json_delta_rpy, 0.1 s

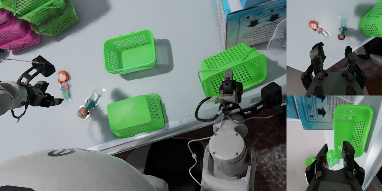R 346 -239 164, 88 -7 -47, -47 -20 -86, 46. L 298 355 196, 21 -1 -98, -54 -83 -11, 65. Camera 149 -203 878, 20 30 -93, 4 -95 -30

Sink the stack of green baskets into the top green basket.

{"right": {"position": {"x": 7.0, "y": 0.2, "z": -3.2}, "grip": 0.38}, "left": {"grip": 0.55}}
